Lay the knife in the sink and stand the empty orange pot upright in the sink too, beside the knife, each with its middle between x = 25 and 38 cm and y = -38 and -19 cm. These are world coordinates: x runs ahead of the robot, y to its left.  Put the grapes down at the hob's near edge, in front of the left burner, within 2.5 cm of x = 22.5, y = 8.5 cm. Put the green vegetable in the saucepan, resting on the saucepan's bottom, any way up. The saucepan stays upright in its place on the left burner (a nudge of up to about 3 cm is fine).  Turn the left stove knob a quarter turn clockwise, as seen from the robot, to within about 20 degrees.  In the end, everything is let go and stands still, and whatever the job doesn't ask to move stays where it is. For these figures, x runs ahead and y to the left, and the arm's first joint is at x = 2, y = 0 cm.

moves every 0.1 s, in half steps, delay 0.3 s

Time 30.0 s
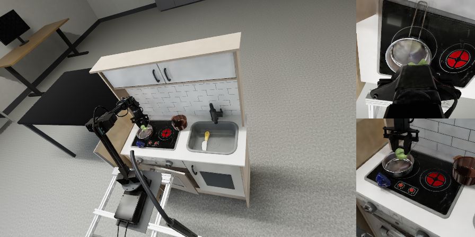C545 R392675413499597477400500504028

R497536495
R498532493
R497526495496502501490
R499522498
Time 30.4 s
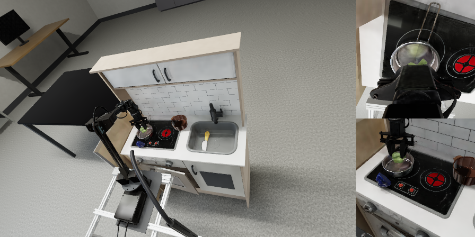C545 R390680413499597477400500503028

R499522498
R497522497
R497522497
R497518495498502501514
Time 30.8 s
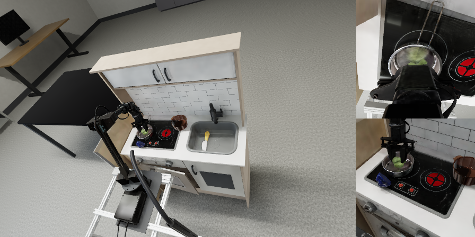C545 R390684412499597476400500503028

R499510498499502502510
R499508498499502502508
R499508498
R499508496
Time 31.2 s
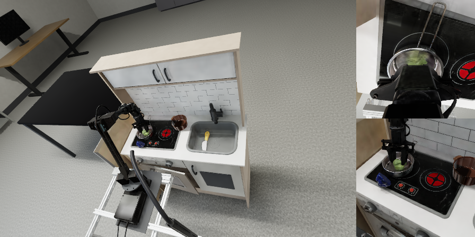C545 R389685412499597476400500503037

R499508496
R499506498
hold
hold
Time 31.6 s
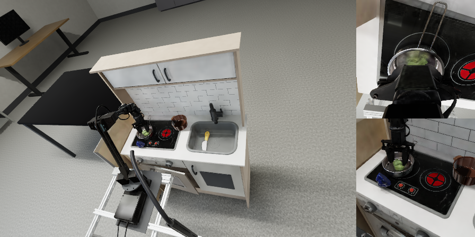C545 R389686412498597476400499504037

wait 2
R502484501
R504470501
R508444502502500499500
R511422505
R539434509511492497489
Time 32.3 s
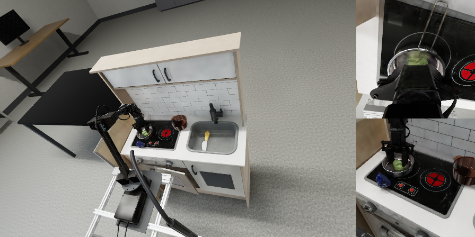C545 R389686411498596474400499504037

R567462507516488496488
R570480502512490495493
R570492502512490495500
R573500500512488495500
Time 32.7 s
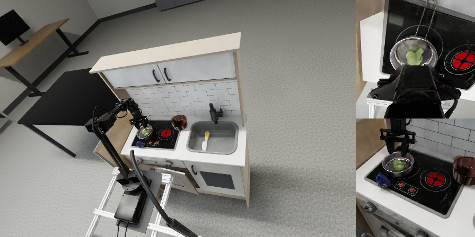C545 R394675412499598478400499500027

R573500498512490495500
R575498499514488496500
R575500499512488495500
R571500498510490495500
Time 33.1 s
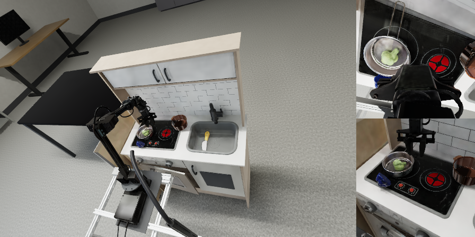C545 R406675413501599485400500493026

R546498499507494496500
R537500496506496495500
R538500498506492495500
R540500497505494497500
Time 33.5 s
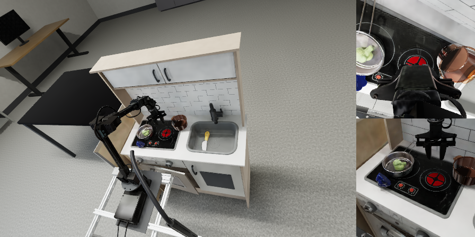C545 R419675413503600494401502486026

R534500497505496497500
R527496500505496497500
R518496501
R518496501503496497500
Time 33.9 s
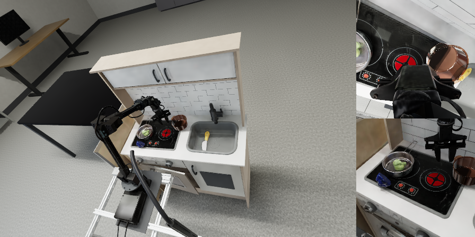C545 R426675413505600498402504482026

R518496501503496497500
R521496500503498497500
R520498502502496499500
R516498501
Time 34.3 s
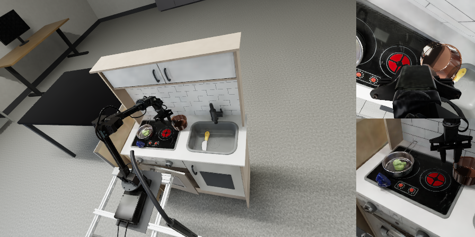C545 R428675412505600500402505480026

R512498501
R508494502
R506496502
R506496502
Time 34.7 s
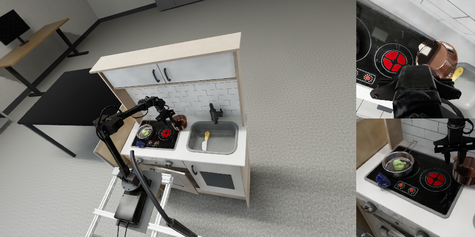C545 R430676412506600500402506479026

R506496502
R504496501
hold
hold
hold
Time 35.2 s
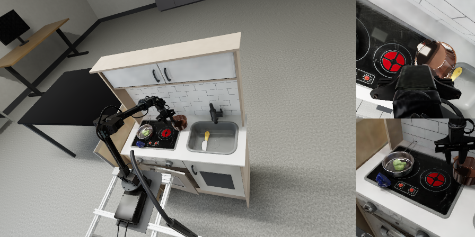C545 R431676412506600500403506478026

R500512500
R501526498
R501540496
R500546492
R498538491
R498532491
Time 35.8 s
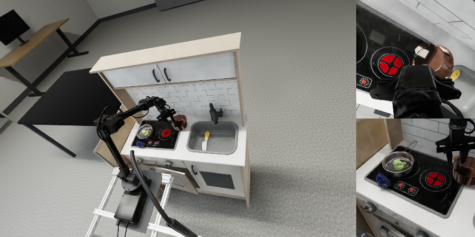C545 R432678413507600503403508478026

R500522494
R498520493
R499512496498500501474
R498508493498500501474
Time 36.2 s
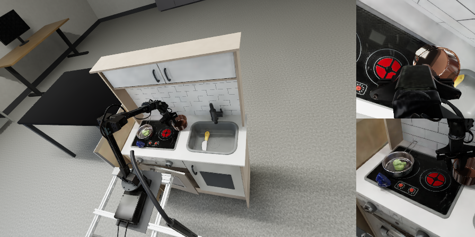C545 R432684413507600503403507478026

R498506493498500501487
R497506495
R497504495
R497504495
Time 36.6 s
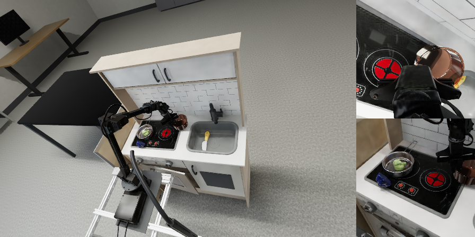C545 R432685413507600502403507478005

R499494496
R499484498
R500468500
R500456500500502500496
R503458505
R504464507
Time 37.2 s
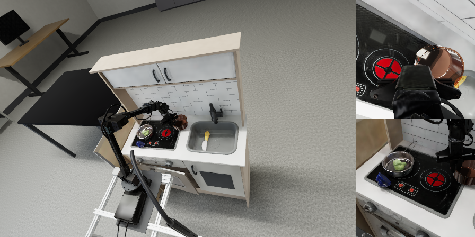C545 R432684412506600501403506478005

R503480503
R501488502
R501490502
R501490502
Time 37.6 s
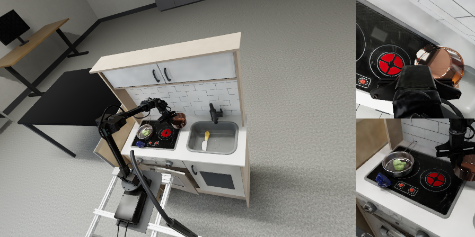C545 R432679412506600500403506478005

R501490502
R501492502
R501494502
R502496501
hold
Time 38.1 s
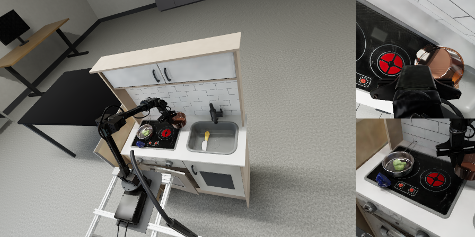C545 R432678412506600500403506478005

hold
hold
hold
R512502487
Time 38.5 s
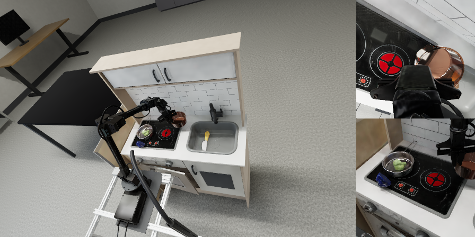C545 R432678412506600501403506478005

R524502474
R538504457
R545508444
R544508448
R544508450
R544510450502500499496
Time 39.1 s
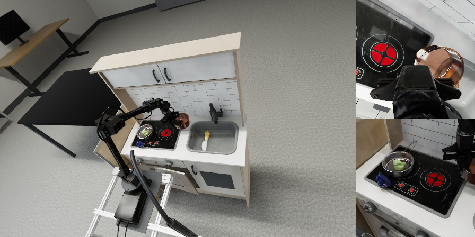C545 R439678405506600500403506477005

R549510446
R531508465
R534510468
R544518463
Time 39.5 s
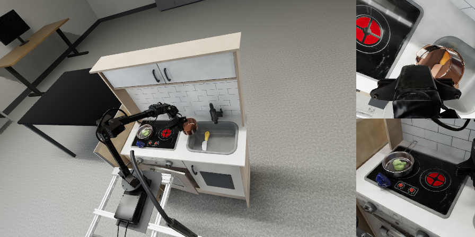C545 R449679395507600500403507477005

R555522455
R537516471
R537524480
R555526483
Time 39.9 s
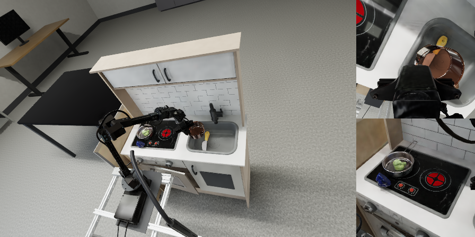C545 R457680387508600501403508477005

R565534477
R542526483
R538530490
R548538491
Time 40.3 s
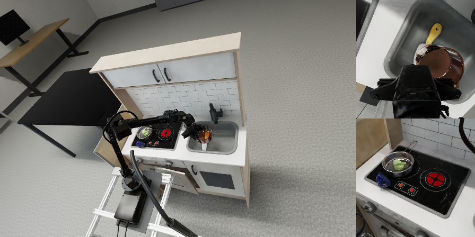C545 R465683383507600500403507477005

R551544488
R537534488
R524530495
R519532499
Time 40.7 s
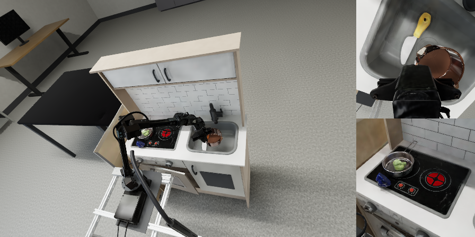C545 R475690380507600500403507477005

R517532499
R513528498
R513522499
R506514502
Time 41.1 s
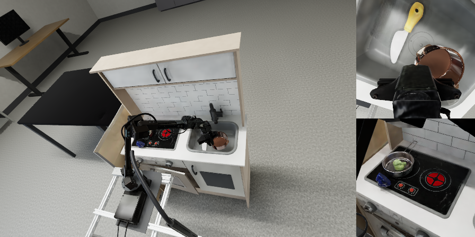C545 R479695379506600500403506478005

R503514503
R504516501
R503520503
R502522501
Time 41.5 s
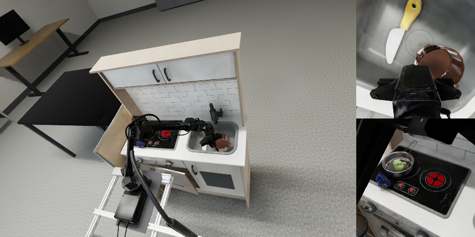C545 R481697378507600500403507478005

R501516502
R501510502502500499518
R501506502502500499518
R502506501502500501513
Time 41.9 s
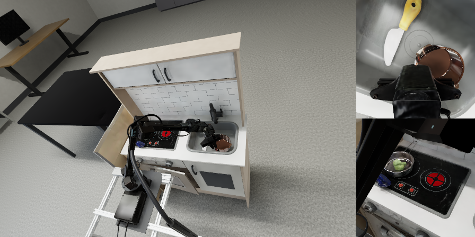C545 R481700378506600500403506478005

R500506500
R500504500
R500504500
hold
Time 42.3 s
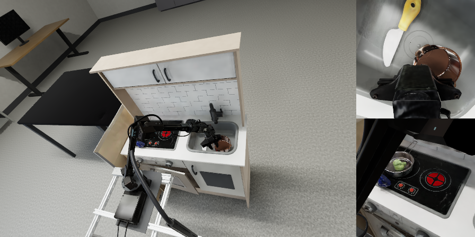C545 R481700379507600501403507478021

hold
hold
hold
hold
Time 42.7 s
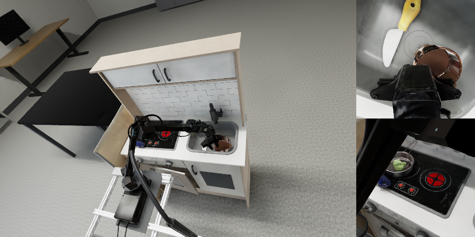C545 R481701379507600502403507478021

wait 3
R496484501
R494464500
R482442499498498501534
R473424499497494503534
R459434498496478505521
R444450498496466507500
R434460499493462508500
R433462501496460507500
